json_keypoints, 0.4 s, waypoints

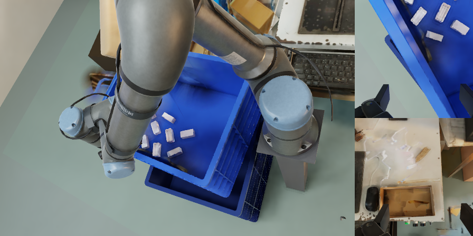R 377 -303 417, 46 1 -89, 2 -100 0, 87. L -176 756 19, 0 1 -100, 81 -58 0, 87. Camera -282 156 864, 26 46 -85, 30 -87 -38
{"right": {"points": [320.9, -303.5, 523.3, 375.7, -249.1, 416.9, 377.5, -356.5, 417.1]}, "left": {"points": [-175.8, 754.8, 138.6, -131.8, 724.4, 18.5, -219.3, 786.8, 18.7]}}

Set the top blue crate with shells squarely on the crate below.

{"left": {"points": [-176.9, 754.8, 131.6, -133.5, 725.0, 11.2, -222.1, 785.7, 12.1]}}
